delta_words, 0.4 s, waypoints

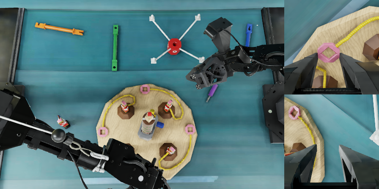R 152 681 262, -55 82 14, 71 38 59, 31. L 9 726 -21, -3 100 1, -74 -2 67, 29. Camera 775, 1 96 28, 100 -1 0

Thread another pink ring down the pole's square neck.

R left 50 down 10 near 12 tipnear 2 ccw 5 tipright 12 open 6 L left 46 up 55 near 12 ccw 6 tipright 1 close 10
